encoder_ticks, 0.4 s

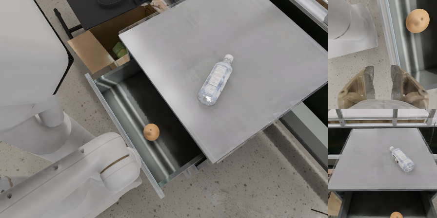R joints -31 -29 41 131 25 68 -78, 136 -174 -61, 4 10 -99, 97 -24 2, 31. Camera 182 -310 685, 21 29 -93, 82 -58 0
1694,1717,2517,3543,2328,2825,1166,31

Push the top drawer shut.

1703,1703,2498,3658,2350,2739,1100,24
